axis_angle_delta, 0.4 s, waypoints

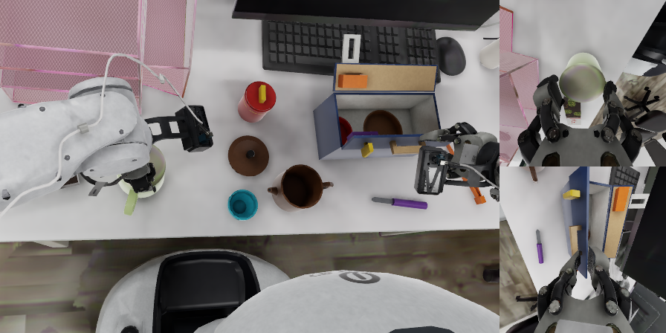R 338 -303 189, 45 28 -85, 88 4 48, 13. L 316 185 92, 4 -17 -98, -97 -24 0, 76. Camera 151 189 851, 20 -24 -95, -4 -97 24

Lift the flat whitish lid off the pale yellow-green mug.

right position: 4.7 0.3 -1.7; rotation: -0.05 1.00 -0.01 14.1; gripper: 0.0
left rotation: -0.23 -0.97 0.03 0.1; gripper: 3.4
